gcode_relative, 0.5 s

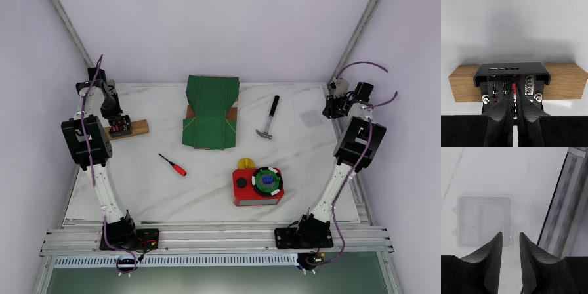R 537 -494 66, 73 24 -64, 30 -95 -1, 22. L 488 422 83, 38 6 -92, 25 -97 3, 4. Camera -184 -6 960, 51 -1 -86, -1 -100 0

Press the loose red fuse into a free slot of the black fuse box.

T1 G91 G1 X-0.3 Y0.2 Z-0.6 A0.0 B0.0 C0.0 S22.0
T2 G91 G1 X5.2 Y1.1 Z11.3 A0.7 B-1.9 C-0.1 S16.3
